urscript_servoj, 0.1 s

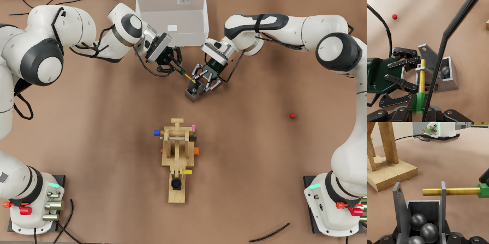R joints -2 70 40 -80 24 113 -126, 437 -57 31, -66 63 -41, 69 72 -1, 54. L joints -28 43 -10 -93 -60 128 154, 488 9 98, -30 -68 -67, -66 65 -38, 14. Camera -239 -15 1154, 42 1 -91, 0 -100 -1
servoj([-0.0276, 1.2155, 0.6942, -1.4035, 0.4120, 1.9753, -2.1936]) # right
rq_move(99) # right
servoj([-0.4801, 0.7562, -0.1660, -1.6266, -1.0401, 2.2310, 2.6944]) # left
rq_move(215) # left

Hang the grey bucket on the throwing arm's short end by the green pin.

rq_move(213) # right
servoj([-0.4312, 0.7919, -0.1953, -1.5739, -0.9855, 2.1916, 2.6762]) # left
rq_move(254) # left
